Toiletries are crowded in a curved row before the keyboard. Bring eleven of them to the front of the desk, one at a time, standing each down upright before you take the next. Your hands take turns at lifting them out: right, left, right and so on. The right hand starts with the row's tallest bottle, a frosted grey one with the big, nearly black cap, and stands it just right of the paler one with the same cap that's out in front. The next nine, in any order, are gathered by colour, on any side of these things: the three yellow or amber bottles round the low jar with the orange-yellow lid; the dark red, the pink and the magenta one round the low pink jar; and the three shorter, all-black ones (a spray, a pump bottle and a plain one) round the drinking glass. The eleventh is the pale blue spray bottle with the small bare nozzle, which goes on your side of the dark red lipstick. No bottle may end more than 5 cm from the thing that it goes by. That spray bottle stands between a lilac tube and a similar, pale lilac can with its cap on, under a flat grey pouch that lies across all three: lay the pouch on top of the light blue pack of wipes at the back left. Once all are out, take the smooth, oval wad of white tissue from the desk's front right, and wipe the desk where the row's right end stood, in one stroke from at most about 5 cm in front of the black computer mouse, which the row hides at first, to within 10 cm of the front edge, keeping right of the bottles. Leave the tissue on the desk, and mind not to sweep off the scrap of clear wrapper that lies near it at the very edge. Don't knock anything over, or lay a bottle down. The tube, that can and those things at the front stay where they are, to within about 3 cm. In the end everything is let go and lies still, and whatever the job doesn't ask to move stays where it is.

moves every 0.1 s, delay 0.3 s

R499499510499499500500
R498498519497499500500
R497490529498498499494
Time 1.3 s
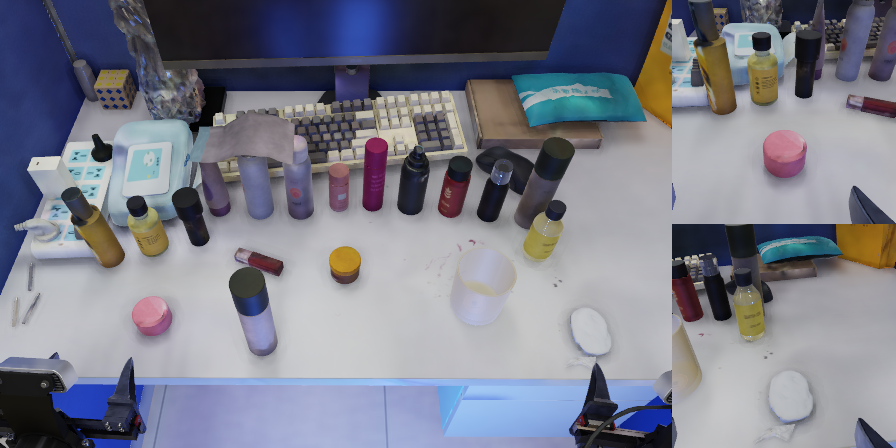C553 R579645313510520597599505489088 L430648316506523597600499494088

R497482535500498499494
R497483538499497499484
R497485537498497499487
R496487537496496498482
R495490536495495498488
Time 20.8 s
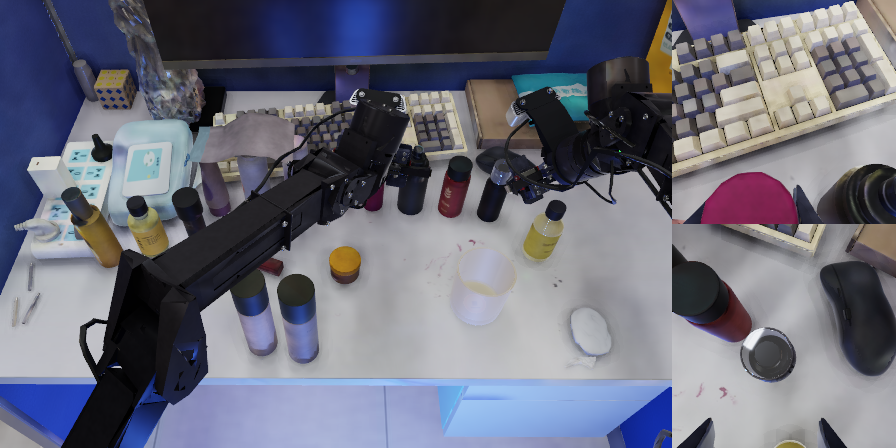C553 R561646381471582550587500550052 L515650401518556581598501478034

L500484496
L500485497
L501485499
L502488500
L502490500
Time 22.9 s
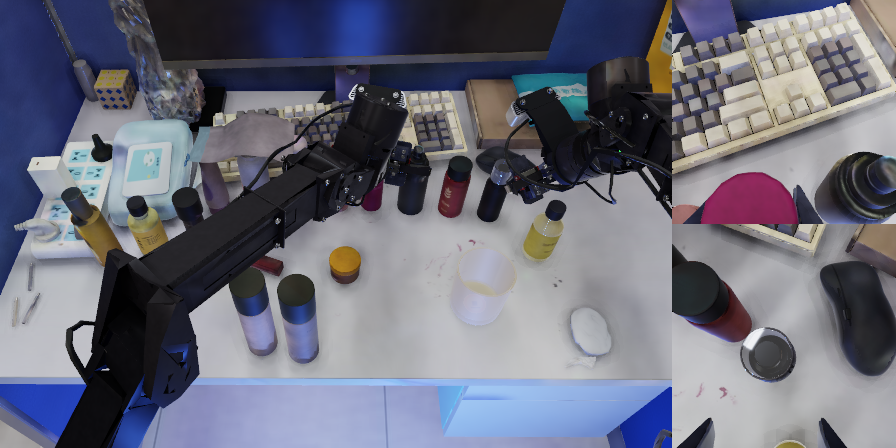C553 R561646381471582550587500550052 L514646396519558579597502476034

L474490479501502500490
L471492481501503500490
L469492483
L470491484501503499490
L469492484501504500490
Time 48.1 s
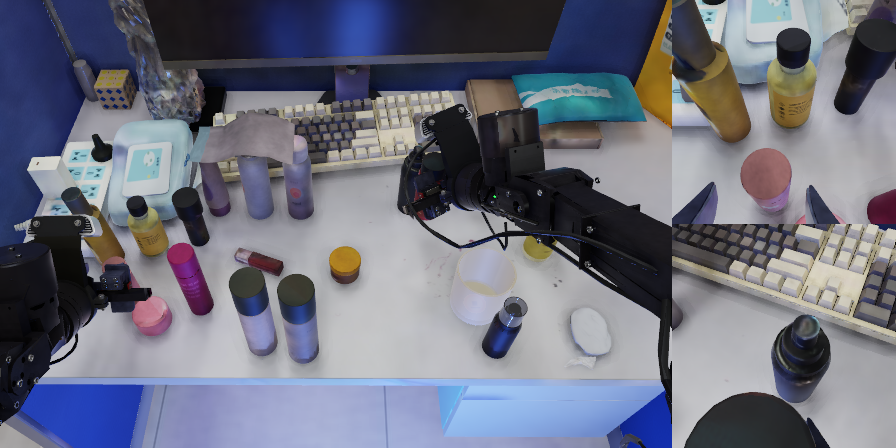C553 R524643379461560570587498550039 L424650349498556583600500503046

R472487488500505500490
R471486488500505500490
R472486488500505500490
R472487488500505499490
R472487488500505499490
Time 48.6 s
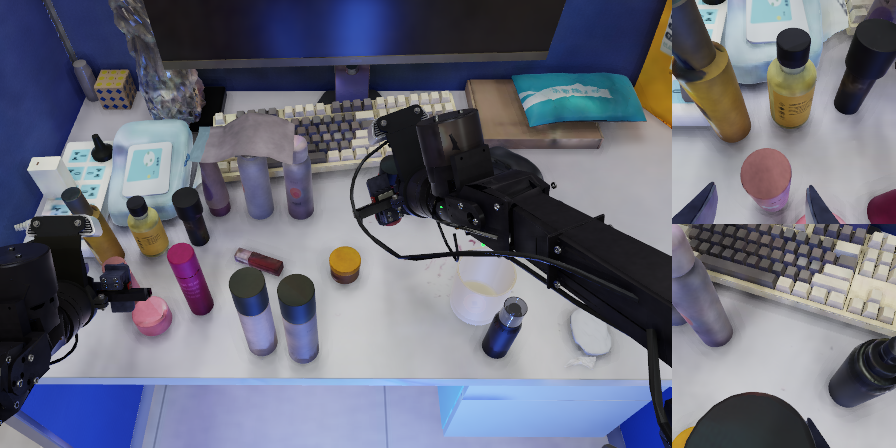C553 R509638372465561571589498545039 L424650349498556583600500503046

R472489489499505499490
R472494489499505499490
R473496488499506499490
R472495488499506499490
R471493488499506499490
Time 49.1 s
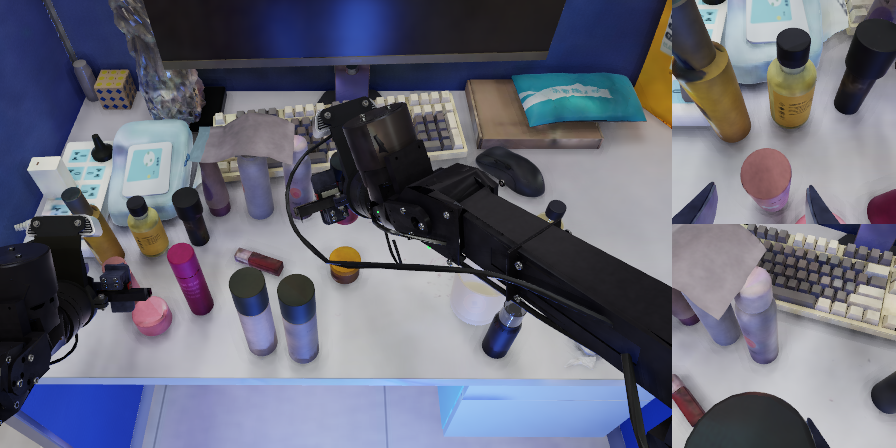C553 R493630366468560573591498541039 L424650349498556583600500503046

R472494488499506498490
R473496486499506498490
R474497486499506498490
R474497485499506498490
R475497485500506498490
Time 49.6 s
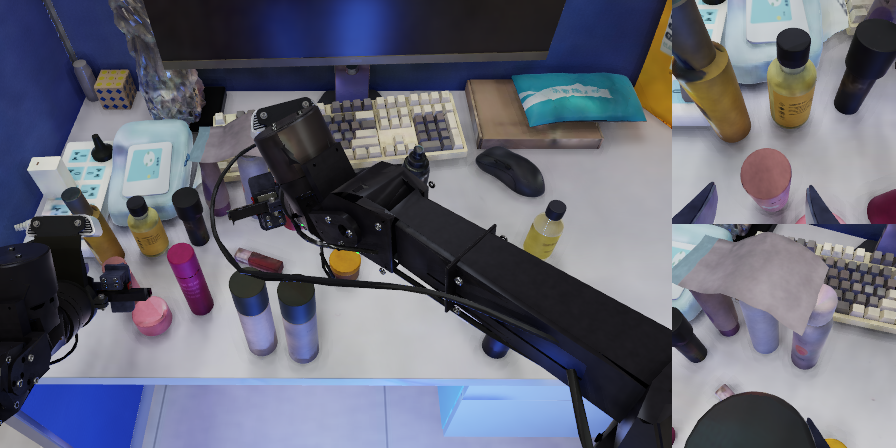C553 R477624359472560575593498536039 L424650349498556583600500503046

R475498482500506498490
R476499481500506497490
R478501479500506497490
R481504477500506497490
R484509474500506497490 L492494503499500500500
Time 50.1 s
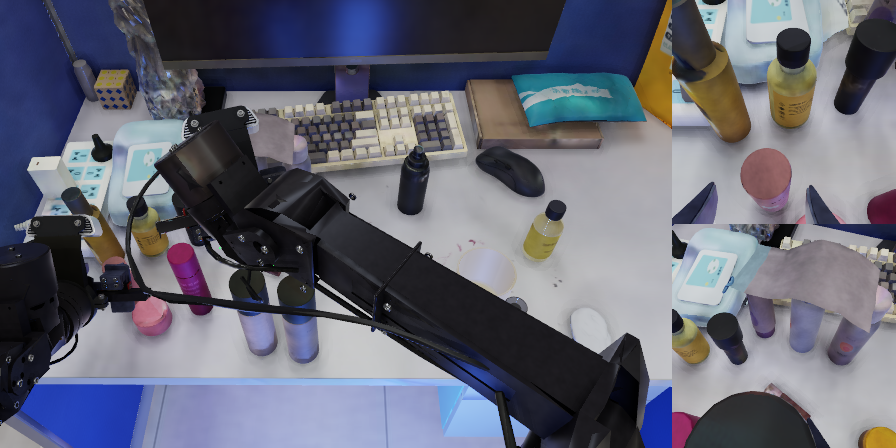C553 R462620351476560576595499531039 L424650349498556583600500503046

R486512473500506497490 L485488507497500500500
R488518475500506497490 L479482509495500500507
R490523477500506497490 L477483509492502500507
R491529484501506498490 L478485508491502499512
R490533489501506498490 L480488507491502499509
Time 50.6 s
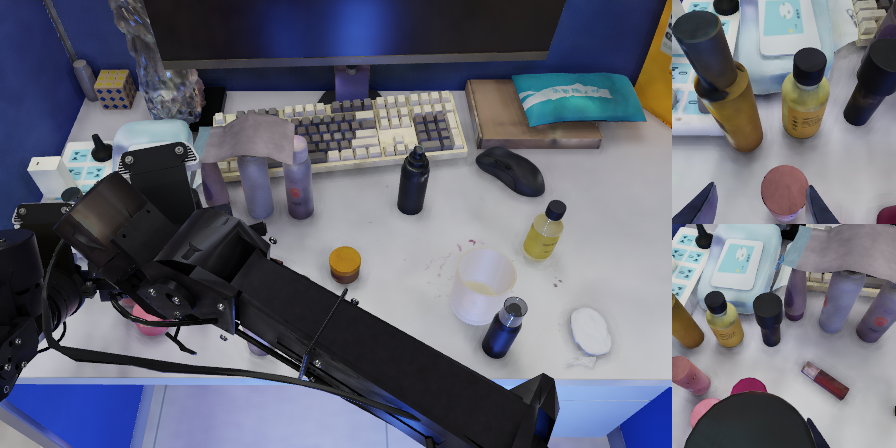C553 R451622338480561577597499526039 L419645352496558582600500504049

R489535496502506498490 L484491505492502499505
R490534500503506498490 L486491504493502499500
R491535504503505499490 L488492503494502499500
R492534507503505499490 L490493503495502499500
R494535510503505499490 L492495503496502499500
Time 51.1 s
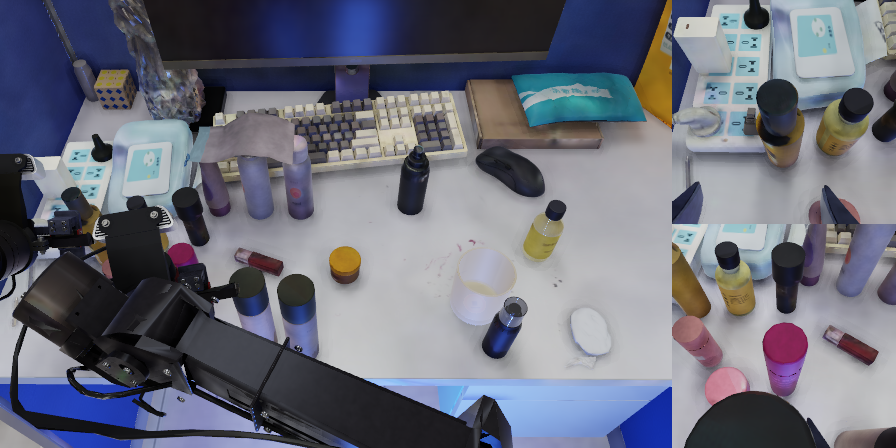C553 R445637332486562577598497521039 L408637356497566575600500504061

R496538510502504498490 L493496503497501499500
R499534509502503499490 L497499501
R501532508502503499490
R502525506502503499490 L501502499
R502517505503502499490 L501502500
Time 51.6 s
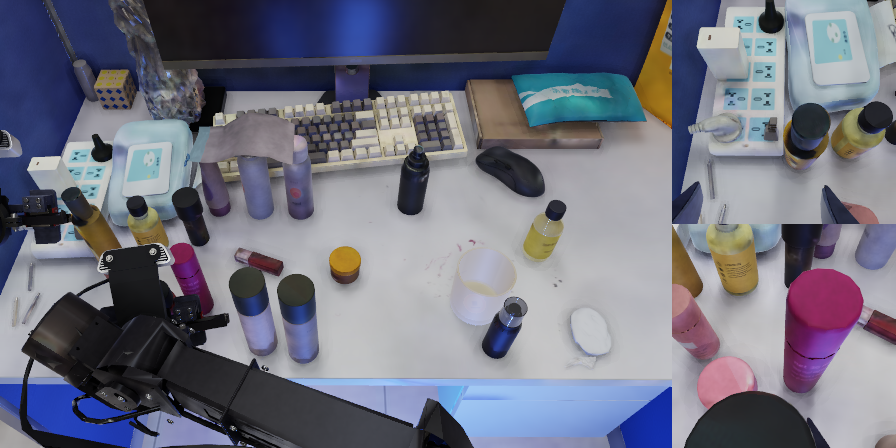C553 R441654334488562578598497517039 L404633358497569572600500504061

R503511504502502498490
R504505504502502498490
R504501504502502498516
R504501504502502498516
R505501504502502498513
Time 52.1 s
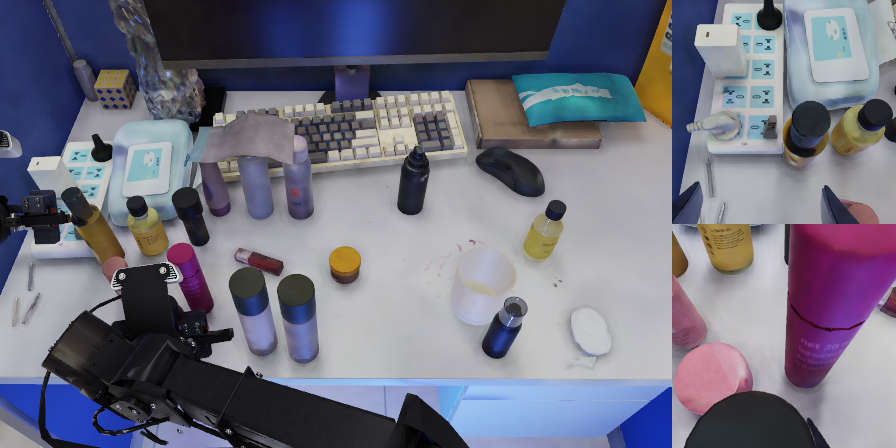C553 R440661335488562578599498517039 L404634358498570572600499503061

R505504503502502497500
R505498498
R504491493
R503485489
R502480488
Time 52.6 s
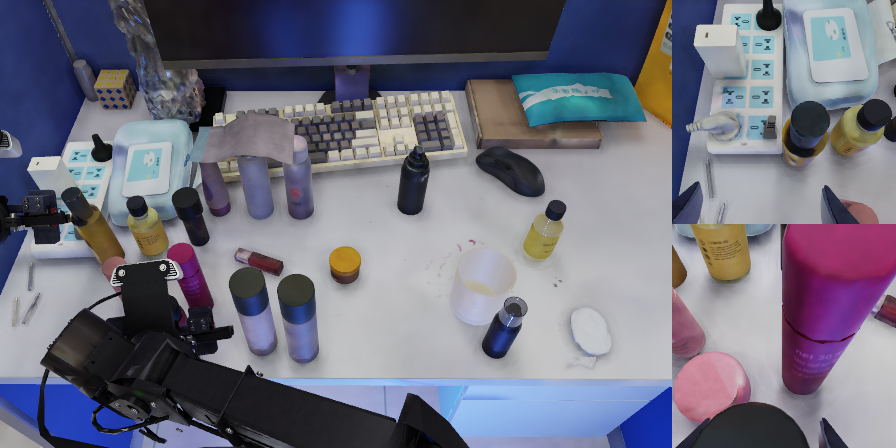C553 R441660336490560579599497515053 L404634358498570572600499503061

R502479490
R503483493
R503487494
R502489494
R501489494
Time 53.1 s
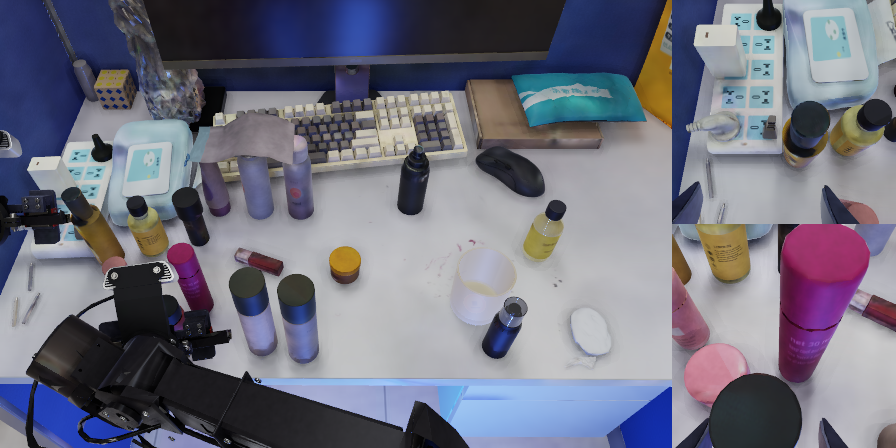C553 R442654331491560579599496515053 L404634358498570572600499503061

R502488495
R502488495
R502489496
R501492497
R501494498
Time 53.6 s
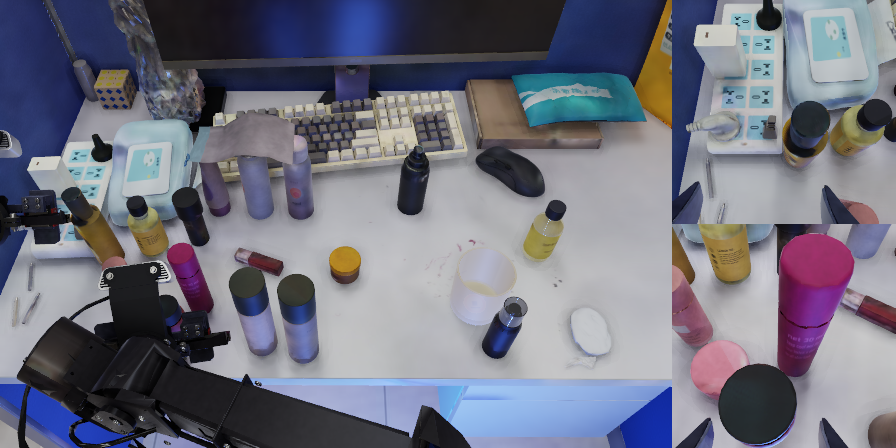C553 R442651330491560579599495515053 L404634358498570572600499503061

R501495498
R501496498
R501496498
R501496499
R501497499
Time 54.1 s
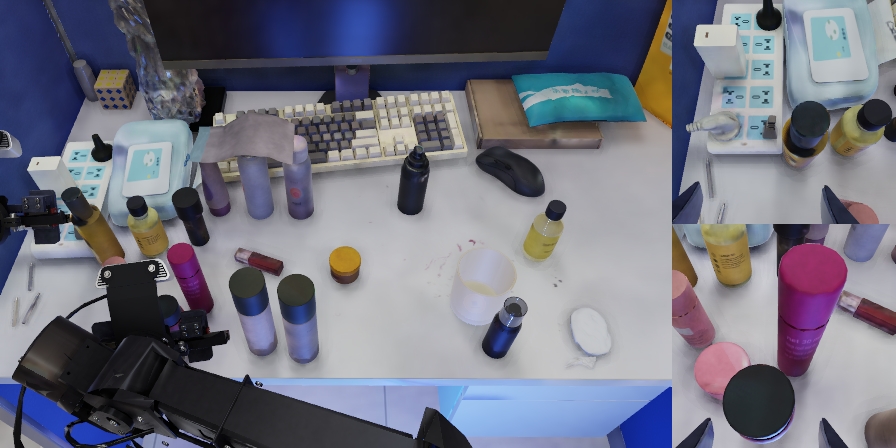C553 R442650329491560579599496515053 L404634358498570572600499503061

R501498500
hold
hold
hold
hold
hold
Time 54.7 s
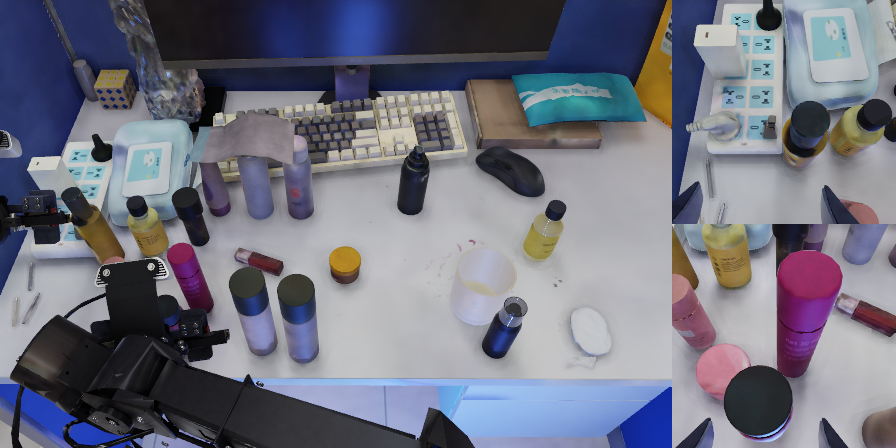C553 R443649329491560580599496515053 L404634358498570572600499503061

hold
R503487501499499500500 L504505500
R505473503499498500500 L509509501
R509463506498497500505 L511512501
R512461508498496500505 L510510501
R509478506497497499500 L505505501
R509484506497497499506 L504504501
R511486505497496498505 L505504501
R508492505497496498500 L504504500
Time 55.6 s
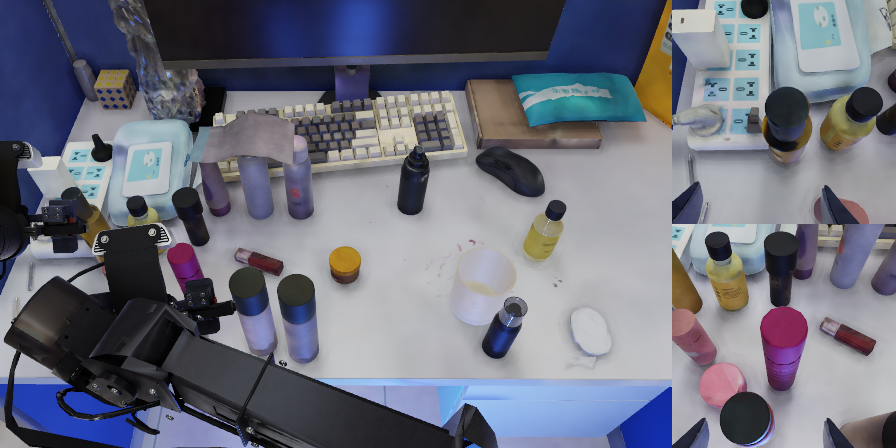C553 R447634331488561579599497517058 L409639358499571571600499502061

R509490506498497500500 L503503500
R509493506498497500500 L503503500
R507492506498497501500 L503502500
R505493506499497501500
R504496505
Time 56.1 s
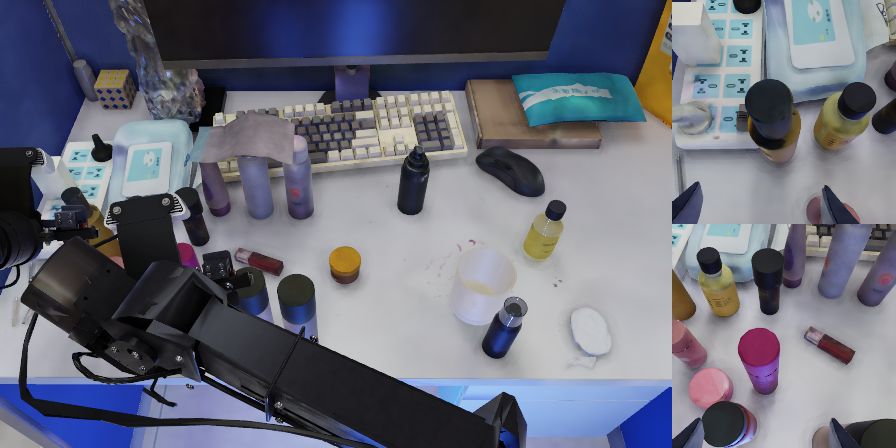C553 R452630333488564576598495521062 L411641358499571571600499502061

R503497505
R503498504
R503498504499498501500
R503497504498498501500
R503497505498498501500
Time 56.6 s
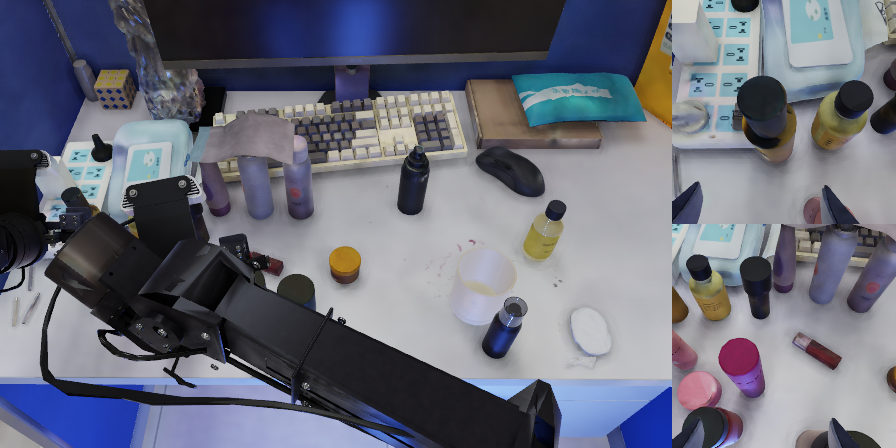C553 R455627335487564576597495522062 L411641358498570571600500503061

R502499503
hold
hold
R498501501
R498500501
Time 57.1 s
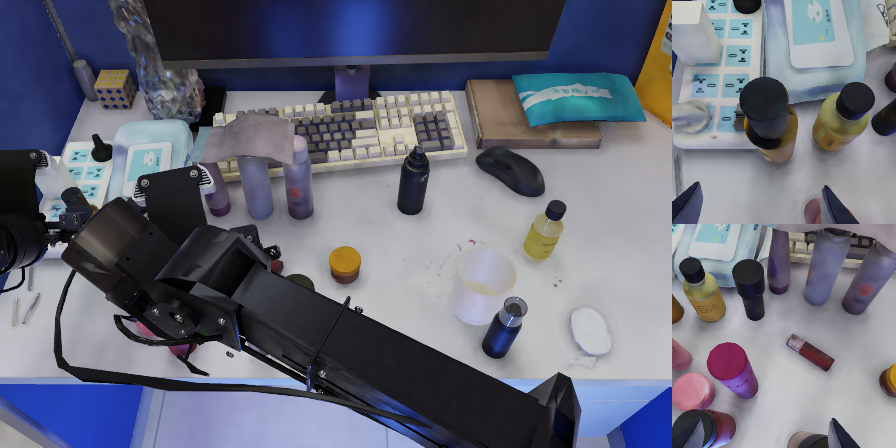C553 R458626337486565575597495523062 L411641358498570572600500503061

hold
hold
hold
hold
hold
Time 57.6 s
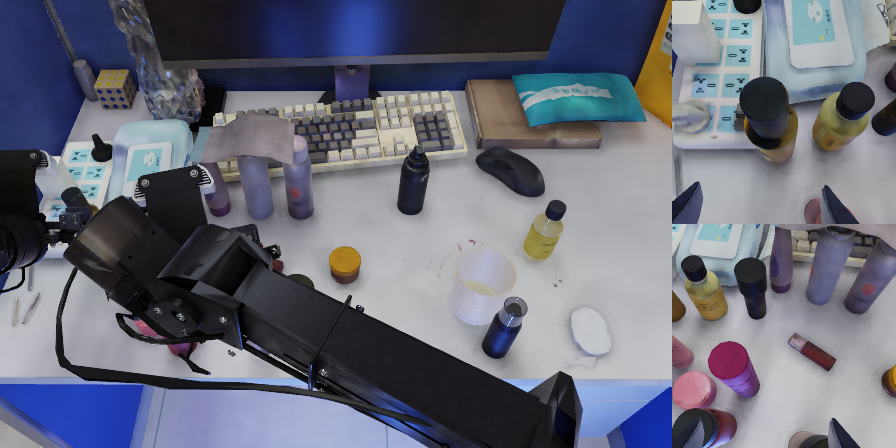C553 R457626337485566574597496524062 L411641358498570571600500503061

L500507508
L500514515
L499521522
L499522526
L498520527
L498518525
L498512519
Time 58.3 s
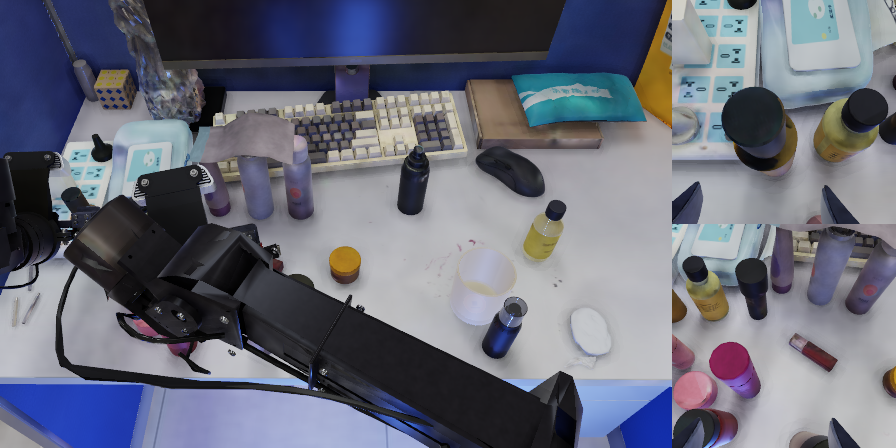C553 R457626337484565574597496524062 L411650366498571571600500503061

L499508514
L499503508501500500460
L500501504501500500460
L500500502500500500460
L500500502500501500462
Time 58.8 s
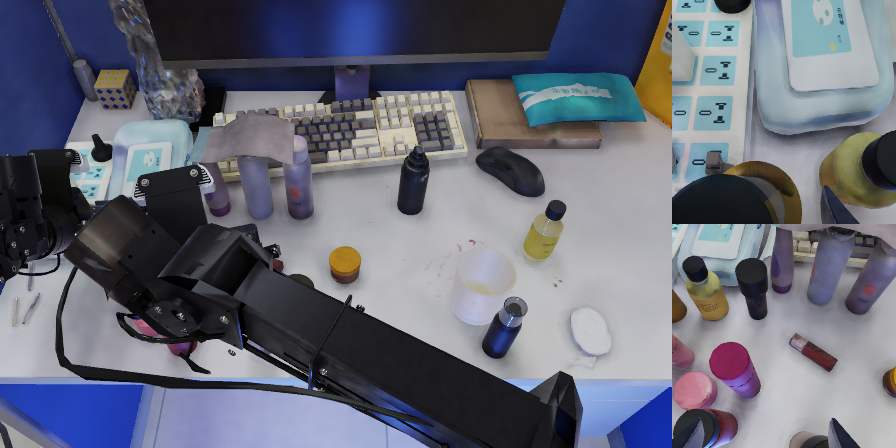C553 R457626337484565574597496524062 L411655372498570571600500503048

L500492501500501500462
L500484501500500500462
L502475498501501500490
L503468496
L506462493501503500490
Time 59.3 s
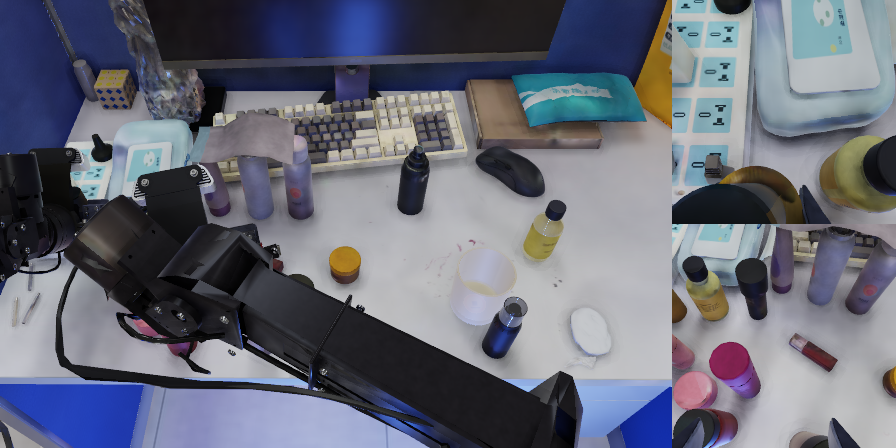C553 R457626337484565574597496524062 L411654372498571570600500503040

L508459490500504500490
L511464490500504500490
L513469491500504500490
L509484494
L504492497
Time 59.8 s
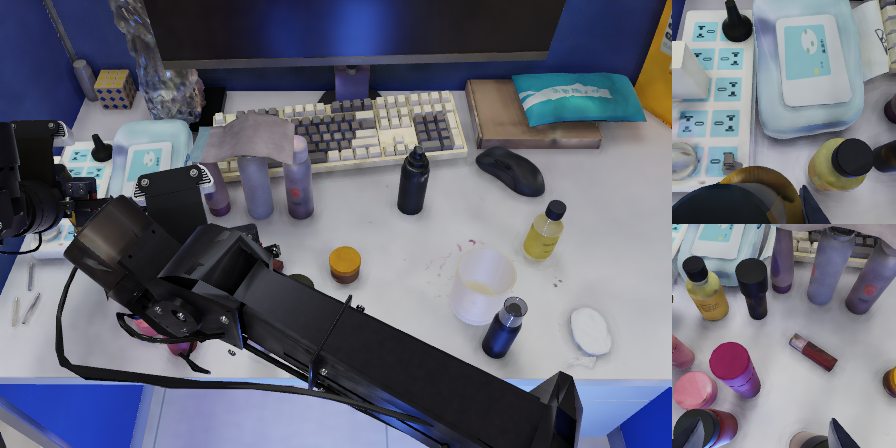C553 R457626337484565574597496524062 L414636368500570571600500501040

L501496500
L501496501
L501495501
L501495501
L501496501
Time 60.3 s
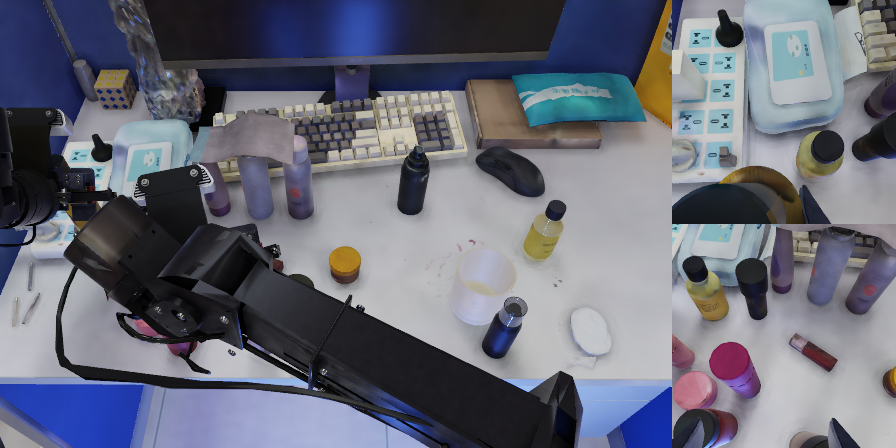C553 R457626337484565574597496524062 L415634367501571570600500499040

L501497501
hold
hold
hold
hold
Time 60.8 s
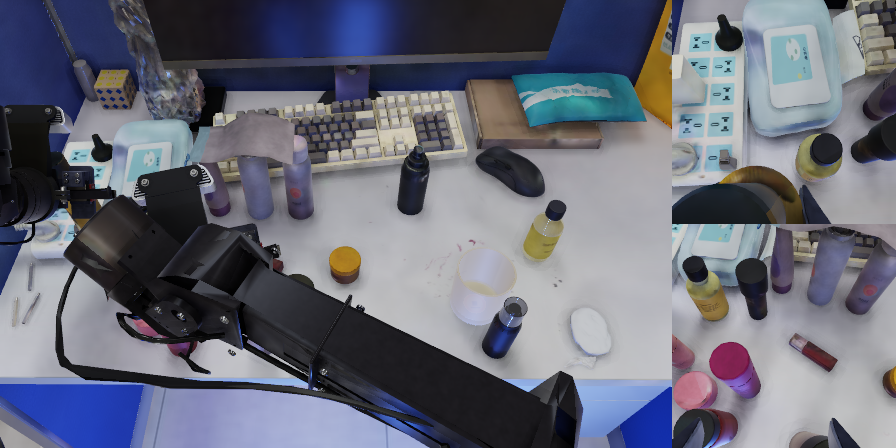C553 R457626337484565574597496524062 L415633367501570571600500499040

R509500505500499500500
R518500510499498500500 L500500500
R524499515499497500500 L506493497
R528499518498497500500 L512485495500502500490
R528501517498496499500 L521480494501503500490
R528501517497495499500 L526481494
R529501517497494499500 L531488496499502500490
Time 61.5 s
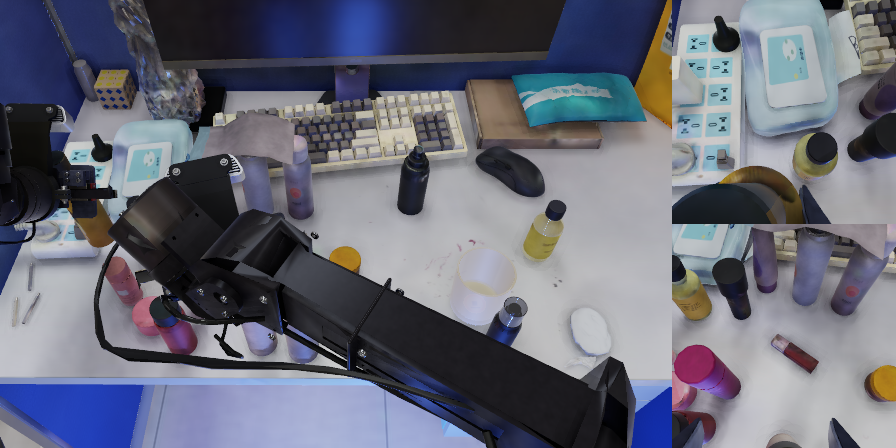C553 R467626341483567572596496526062 L418631367503570571600500496040

R529501517497494499500 L532493498499502500490
R528501517497494499500 L532498500499501500490
R528502516497493499500 L533500502499501500490
R528502516497493499500 L532502505499501500490
R528502516497493499500 L532505506499501500490
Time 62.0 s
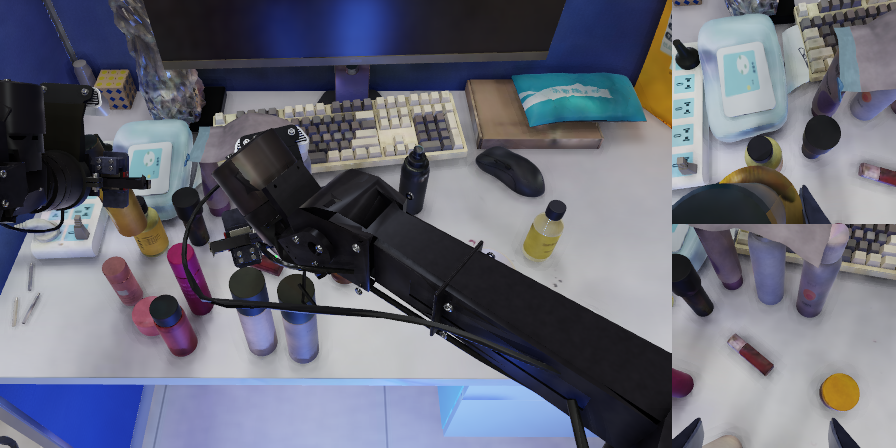C553 R484626350479571567594497533062 L436623365508569572599500489040

R528502516496493499500 L532507507499502501490
R529503516496493498500 L532507508499502501490
R529504515496493498500 L532507509500501501490
R529502514496493498500 L532508510500501500490
R529501514496493498500 L532508511500501500490
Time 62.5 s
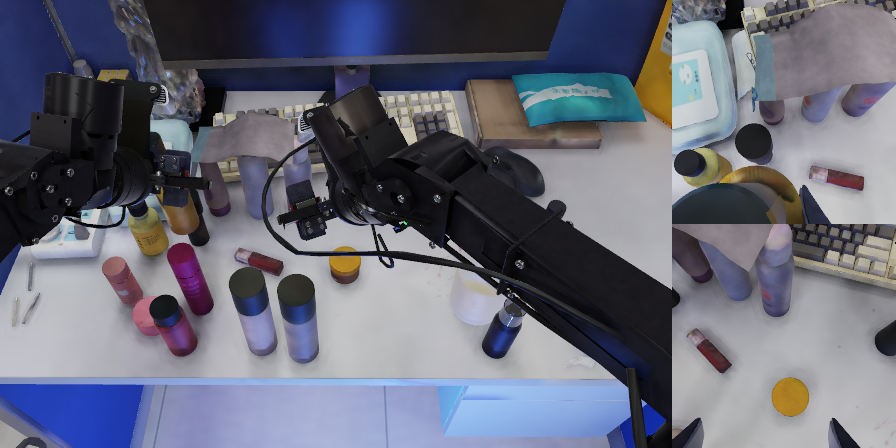C553 R498626357475575561591498540062 L452624366513570570598500482040

R529501515496492498500 L531508511501501500490
R528505515495493498500 L531508511501502501490
R528508515494493497500 L532508512501502501490
R528508514495493497500 L531510513501501500490
R528507513495493498500 L531511513500501500490
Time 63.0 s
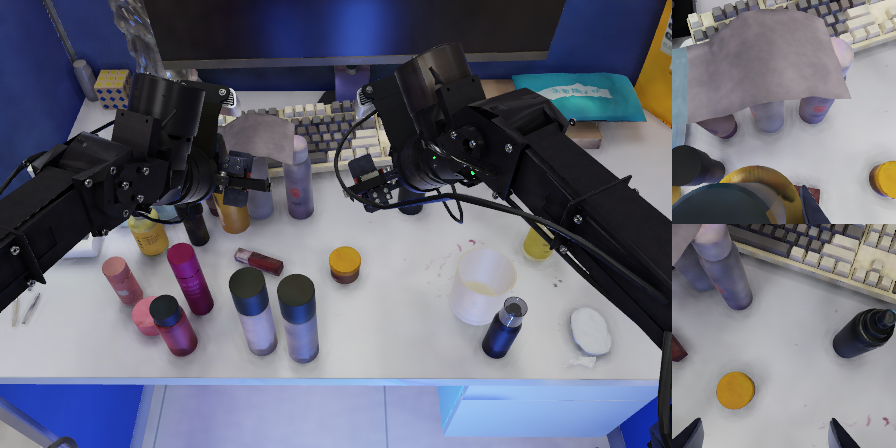C553 R514625365472578556588498548062 L469628370518570569597500476040

R526506512495494498500 L530511513500501501490
R523507511495494498500 L530512513500501501490
R519508509496495499500 L530514512500501501490
R517508507496496500500 L530515512500501501490
R514506506497496500500 L530515513501501500490
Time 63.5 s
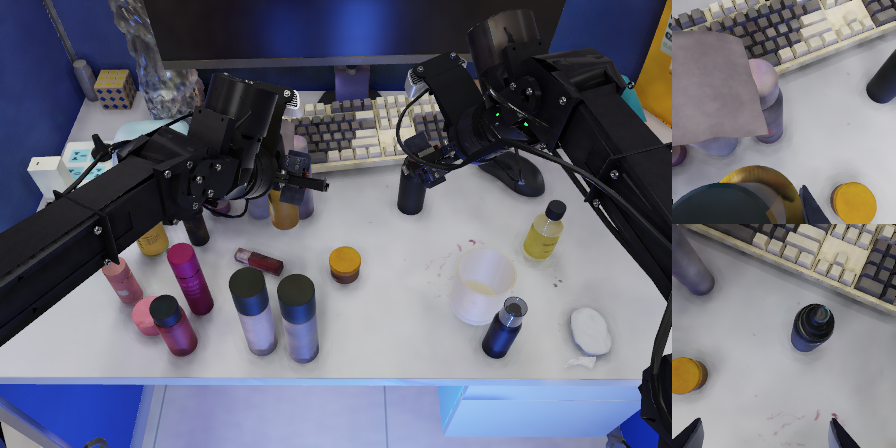C553 R528625372470581550584497554062 L485632374522570568595500470040

R512506505497496500500 L529516513501501500490
R509506504497497500500 L528518513
R508506504497498500500 L527519512501500501490
R503506501497498500500 L525522511501500501490
R500506499497498500500 L523525511501500500490
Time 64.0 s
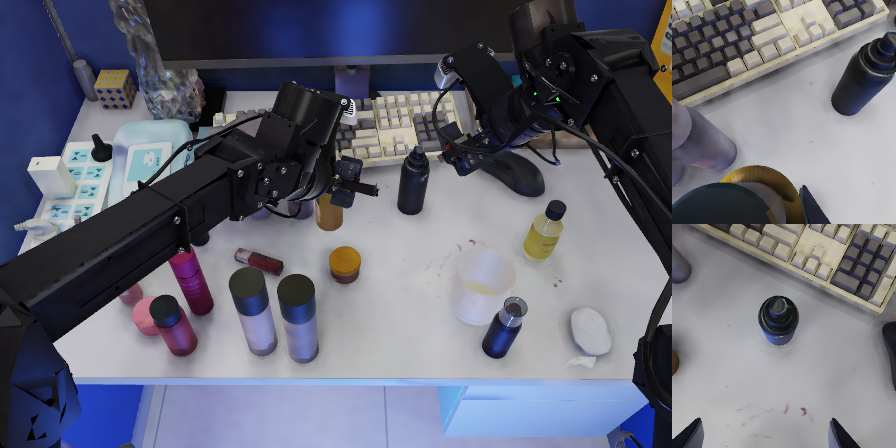C553 R537626376469582548582497557062 L501640379525571566594500465040

R497506498497498501500 L515528509
R497506498 L509529506
R497506498 L503522504
R498506499 L500518503
R498505499 L498511503
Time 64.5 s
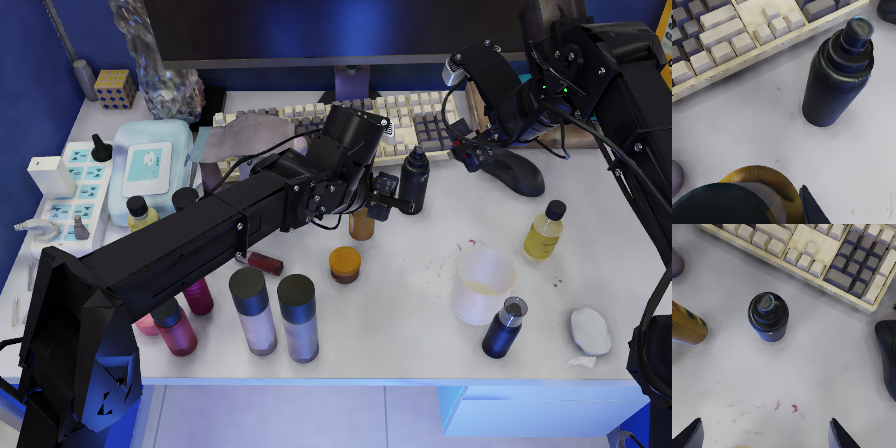C553 R538626377469583547581497558062 L511651382527571565593500462040

R499502499 L498506503
L498504502501498501516
L497504502500498501516
L497504502500498501513
L497506500
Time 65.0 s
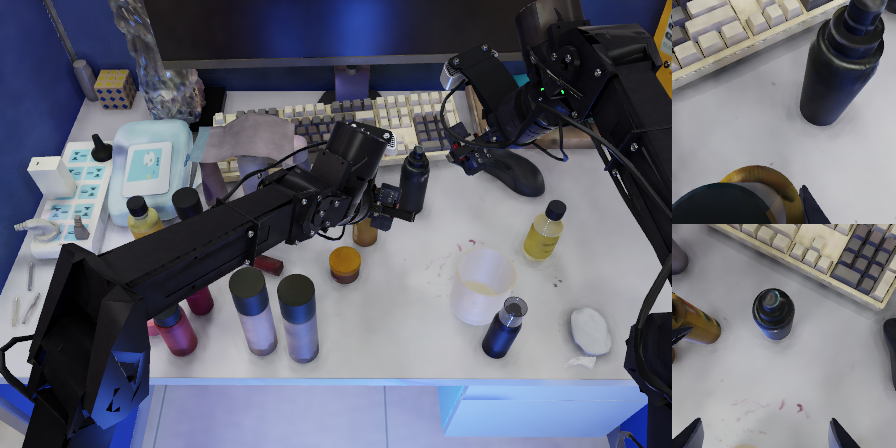C553 R538627376468584545581499559062 L512655382527570566593499462040

L496499496
L495492493
L495485489
L496480489
L497482490
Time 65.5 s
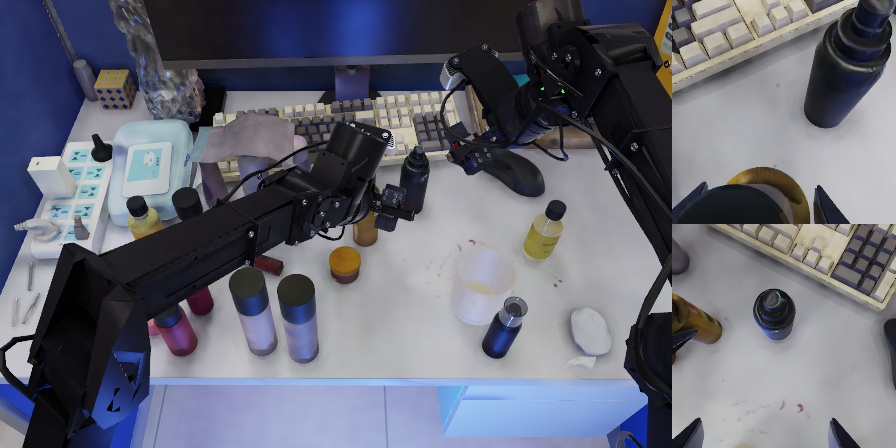C553 R537627376468583545581499559062 L511655382526570566593500464054

L497488491
L496492492
L497492493
L497492494
L497492494
